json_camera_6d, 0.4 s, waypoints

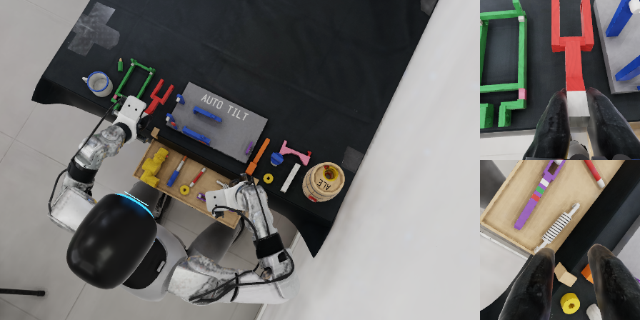R -14 79 1162, -26 -4 96, -18 -98 -9, 28. L -251 -121 1207, 35 -46 81, 86 50 -9, 14. Camera 1220, 0 -19 -98
{"right": {"position": [-0.014, 0.079, 1.162], "rotation": [-0.948, 0.198, -0.247, -0.180, -0.979, -0.094], "gripper": 0.028}, "left": {"position": [-0.251, -0.121, 1.207], "rotation": [0.360, -0.733, -0.577, 0.863, 0.497, -0.093], "gripper": 0.014}}

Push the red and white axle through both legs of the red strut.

{"right": {"position": [-0.065, 0.049, 1.203], "rotation": [-0.791, 0.588, -0.172, -0.600, -0.799, 0.029], "gripper": 0.028}, "left": {"position": [-0.251, -0.121, 1.207], "rotation": [0.360, -0.734, -0.577, 0.863, 0.497, -0.094], "gripper": 0.000}}
